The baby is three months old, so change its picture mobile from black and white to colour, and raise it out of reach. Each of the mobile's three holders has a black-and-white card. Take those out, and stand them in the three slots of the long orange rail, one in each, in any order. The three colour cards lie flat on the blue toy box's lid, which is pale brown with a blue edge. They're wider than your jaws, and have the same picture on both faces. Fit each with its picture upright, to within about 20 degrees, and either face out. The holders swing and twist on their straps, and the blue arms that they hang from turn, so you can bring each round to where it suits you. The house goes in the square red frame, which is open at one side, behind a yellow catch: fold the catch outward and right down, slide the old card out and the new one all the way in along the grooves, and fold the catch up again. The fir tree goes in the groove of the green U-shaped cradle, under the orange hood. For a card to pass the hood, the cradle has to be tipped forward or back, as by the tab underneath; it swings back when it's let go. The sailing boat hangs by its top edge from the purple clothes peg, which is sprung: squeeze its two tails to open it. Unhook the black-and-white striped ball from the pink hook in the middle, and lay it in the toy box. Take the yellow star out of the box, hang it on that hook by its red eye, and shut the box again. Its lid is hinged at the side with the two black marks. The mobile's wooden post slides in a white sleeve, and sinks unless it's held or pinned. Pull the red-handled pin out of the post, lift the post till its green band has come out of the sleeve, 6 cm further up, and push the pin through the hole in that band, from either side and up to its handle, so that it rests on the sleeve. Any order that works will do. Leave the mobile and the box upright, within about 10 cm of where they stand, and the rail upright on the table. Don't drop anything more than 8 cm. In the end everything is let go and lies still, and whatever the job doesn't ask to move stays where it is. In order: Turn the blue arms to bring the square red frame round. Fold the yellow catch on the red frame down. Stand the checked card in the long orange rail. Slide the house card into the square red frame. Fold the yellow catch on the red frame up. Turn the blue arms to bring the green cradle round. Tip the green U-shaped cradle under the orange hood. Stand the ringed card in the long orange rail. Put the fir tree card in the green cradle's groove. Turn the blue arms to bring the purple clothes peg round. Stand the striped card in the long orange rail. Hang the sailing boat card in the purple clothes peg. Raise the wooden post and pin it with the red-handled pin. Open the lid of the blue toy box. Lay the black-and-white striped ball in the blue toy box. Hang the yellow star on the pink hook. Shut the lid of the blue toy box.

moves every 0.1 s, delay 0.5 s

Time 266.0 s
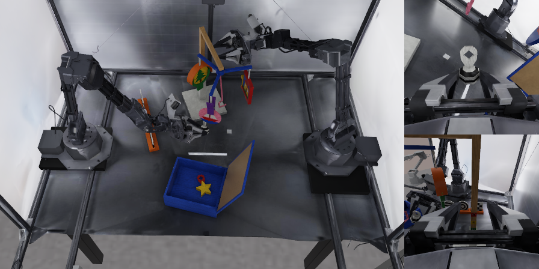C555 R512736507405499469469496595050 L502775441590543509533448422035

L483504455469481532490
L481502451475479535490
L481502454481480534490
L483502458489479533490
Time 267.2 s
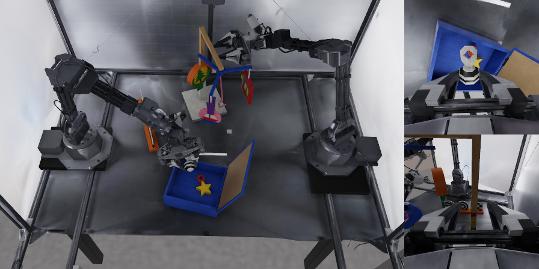C555 R512736507405499469469496595050 L489772400522597493596479519035

L497508501503499503490
L496508502502499503490
L496508501502500503490
L496509501502500503490
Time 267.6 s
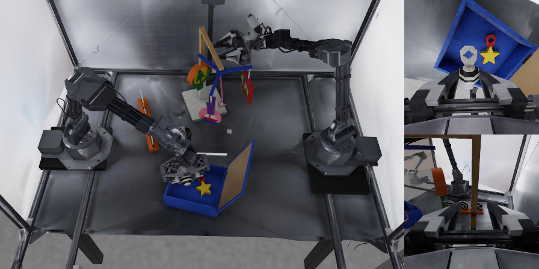C555 R512736507405499469469496595050 L487772390501600504597498526035

L496508501502499503490
L496508501502499503490
L495508501502500503490
L495508501502500503490
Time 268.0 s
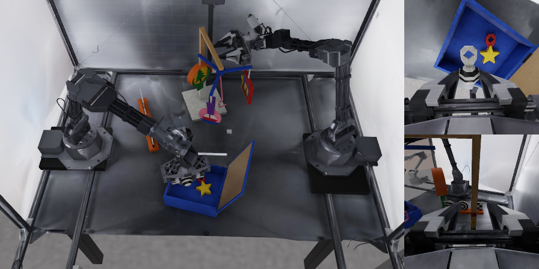C555 R512736507405499469469496595050 L487772390501600505596498526035

L495509501502500504490
L495508501502499504490
L495523502502499504490
L495538504503500504490
L494536504503500504490
L493537506503499505490
L494541507503499505490
L493542507503499505490
L492538507503500504490
L492532506502500504490
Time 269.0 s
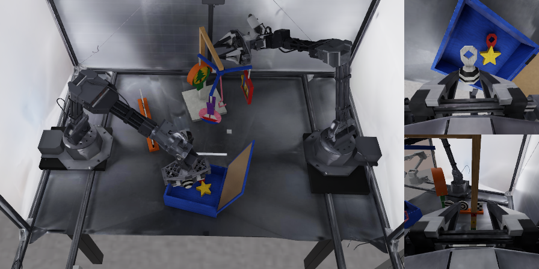C555 R512736507405499469469496595050 L487778390501600505597498526035

L492529505502500504490
L491523504503499505490
L491517504503499505490
L491513504503500504490
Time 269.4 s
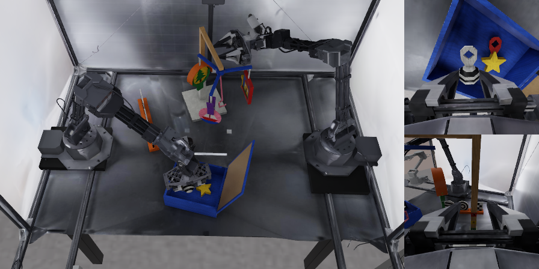C555 R512736507405499469469496595050 L488786391501600505597498526035

L491511504502500504490
L491511504502500504514
L491511504503499504514
L491510504503499504510
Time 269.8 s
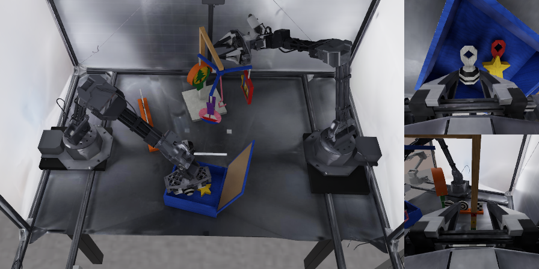C555 R512736507405499469469496595050 L488792391501600505597498526035

L491510504502500504500
L491510503502500504500
L491510503502499504500
L491510504502499504500
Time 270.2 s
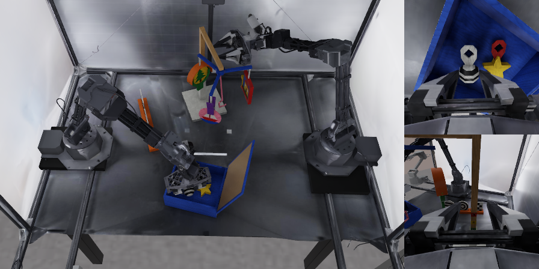C555 R512736507405499469469496595050 L488792391501600505597498526047

L491494504502500504500
L491477504502500504500
L505471504502500500500
L520472502500500495500
L523486502500500494500
L519496503500500495500
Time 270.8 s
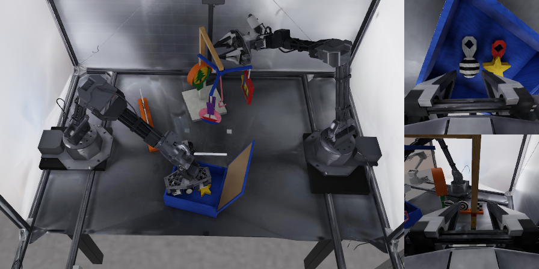C555 R512736507405499469469496595050 L488792391500600505597498526047

L514502503500501496500
L509506502500501498500
L507508502501500499500
L506509502501500499500
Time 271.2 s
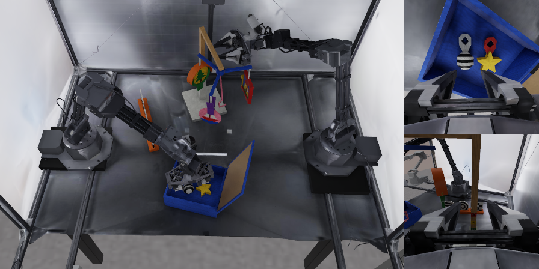C555 R512736507405499469469496595050 L492783392504600505596494526047

L506510502
L506511502501500500500
L504510503
L501510502
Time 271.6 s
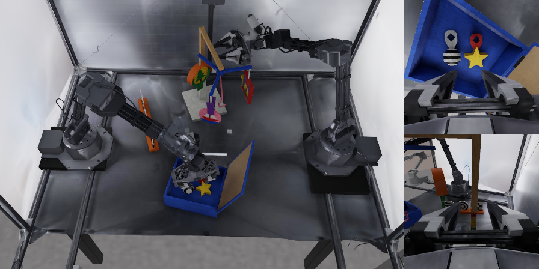C555 R512736507405499469469496595050 L497781392511599503596489526047

L499509502
L498509501502501502500
L497509501502501502500
L497509501502500502500
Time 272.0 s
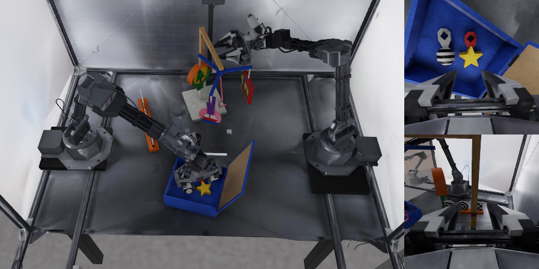C555 R512736507405499469469496595050 L500782392514599502596486526047

L496509501502500503500
L496509501502500503500
L496509501502500503500
L496509502502500503500
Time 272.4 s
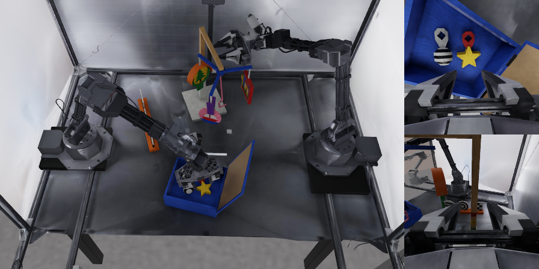C555 R512736507405499469469496595050 L501782392515599502595485526047

L496509501502500503500
L496509501502500503500
L496509501502500503500
L496509501502500503500
L497519501502500503500
L499526502502500503500
L498530502502500504500
L496524503502500504500
L496522504502500504500
L495522504502500504500
L494523504502500504500
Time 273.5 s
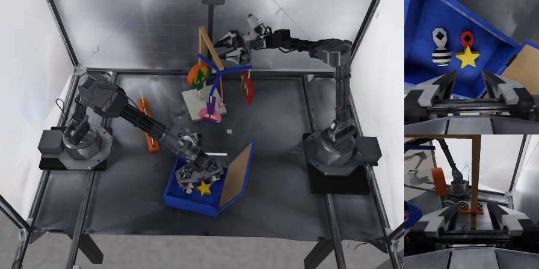C555 R512736507405499469469496595050 L502784392515599502596485525047

L493519503502500504500
L493519503502500504500
L493520504502500504500
L493521504502500504500
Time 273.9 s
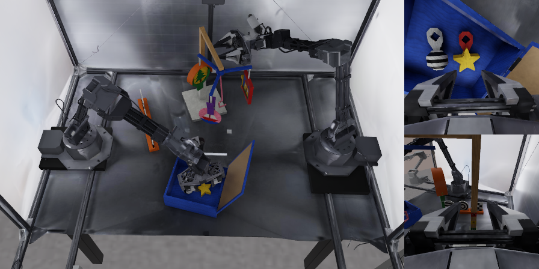C555 R512736507405499469469496595050 L503788392515599502595485525047

L493521505503500504500
L492519504503500504500
L492516504502500504500
L491514504502500504500
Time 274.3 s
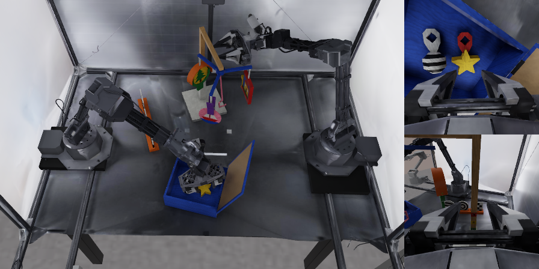C555 R512736507405499469469496595050 L504791392516599502595484525047

L491513504502500504500
L491513504502500505500
L492512504502499505500
L492512504502499504500
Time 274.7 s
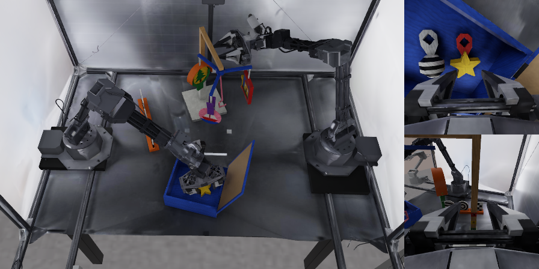C555 R512736507405499469469496595050 L504793392516599502595484525047

L493511503502500504500
L493511503502500504500
L493511503502500504500
L493511503502500504500
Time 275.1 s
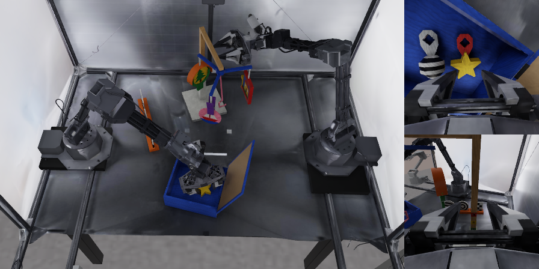C555 R512736507405499469469496595050 L504794392515599502596485525047

L493511503502500504500
L493511503502500504500
L493511503502500503500
L493511503502500503500
L493511503502500504500
L492511503502500504500
L492511503502499504500
L493511503502500504500
L491511504502500504500
L489511505502499504500
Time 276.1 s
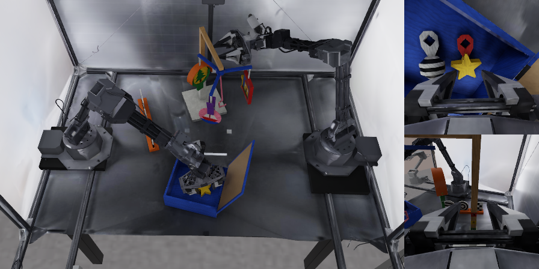C555 R512736507405499469469496595050 L504794392515599502596485525047

L489511505502500504500
L491509504502499504500
L492508504502499503500
L492508503502499503500
L493507503502500503500
L493507503502500503500
L493507503502500503500
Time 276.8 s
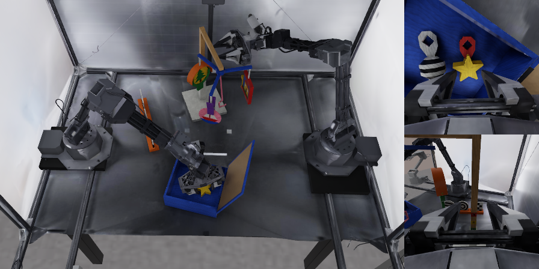C555 R512736507405499469469496595050 L503795393514599503596486525047

L493507503502499503500
L493507503501499503500
L493507503501500503500
L493507503502500503500
L492507503502500503500
L492507503502500503500
L492507502502500503500
L492507502502500503460
L493507503502499503460
L492507502501499503466
L493507502501500503469
L492508502502500504469
L492507503502500504469
L493507502502500503490
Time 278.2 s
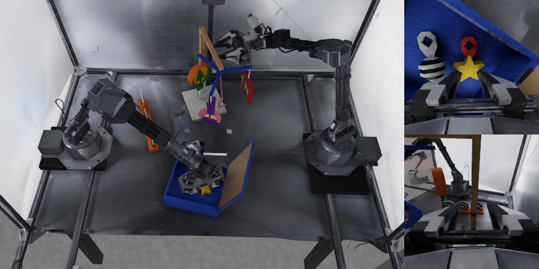C555 R512736507405499469469496595050 L503795393514599503596485525032

L493507502501500503490
L493507502501500503490
L493507502502500503490
L493507502502500503490
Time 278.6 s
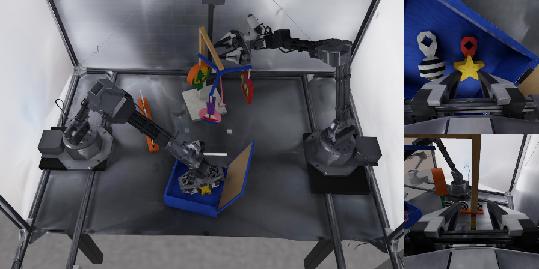C555 R512736507405499469469496595050 L503795393514599503596486525032

L493507502501500503490
L493507502502500503490
L493507502502500503490
L493507502502500503490
L493507502502500503490
L493507502502500503490
L493507502502500503490
L493507502502500503490
L492491502502500503490
L490475501501500503490
L491460499
L495449496
L494453500496500493490
L492459503493500488490
L490474511490502483490
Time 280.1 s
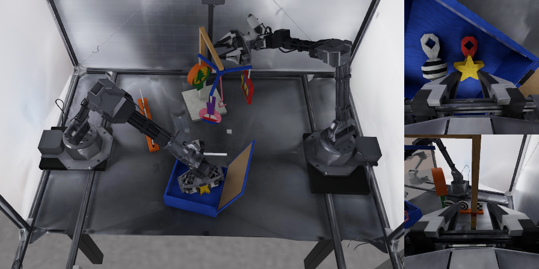C555 R512736507405499469469496595050 L500793394510599505596489525032

L489488517490505481490
L492496524492510477490
L492498526495515475490
L495499528501519473490
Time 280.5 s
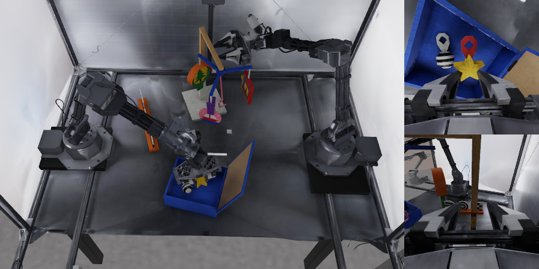C555 R512736507405499469469496595050 L498778395516599502595484527032

L498501530507521472490
L501501526510519475490
L502500523511515479490
L506501529520517477490
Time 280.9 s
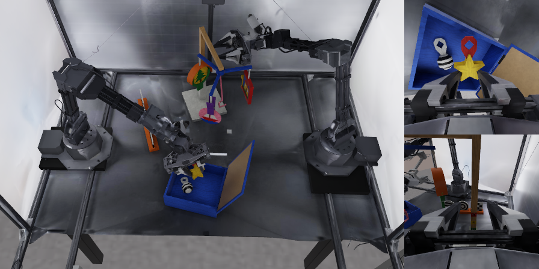C555 R512736507405499469469496595050 L495774402541590488591461517032

L508502537529520472490
L509503540534518473490
L509504539533512476490
L507508539532507481490
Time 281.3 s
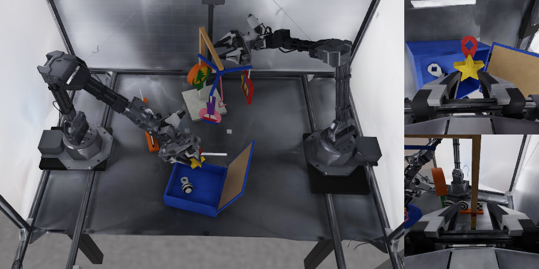C555 R512736507405499469469496595050 L495774410562577483577436492032

L506511540534505484490
L505513541536502487490
L504514541537501488490
L503514542537498490490
